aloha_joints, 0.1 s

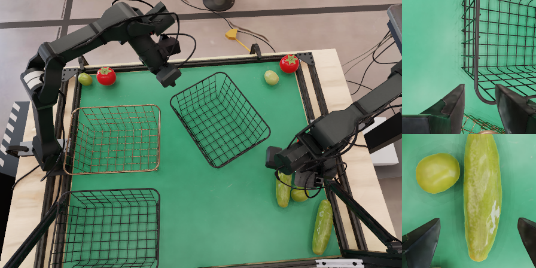R joints 27 71 48 -62 -8 -46, -113 -294 92, -16 2 -99, 27 96 -2, 66. L joints 33 119 114 -74 23 0, 183 57 175, -23 -38 -90, -80 -44 39, 25. Camera -278 -10 867, 37 -2 -93, -8 -100 -1
[0.581, 2.078, 1.992, -1.294, 0.409, -0.007, 0.31, 0.474, 1.233, 0.832, -1.088, -0.137, -0.802, 0.82]

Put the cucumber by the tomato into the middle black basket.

[0.581, 2.078, 1.992, -1.294, 0.409, -0.006, 0.30, 0.474, 1.241, 0.810, -1.057, -0.136, -0.798, 0.80]
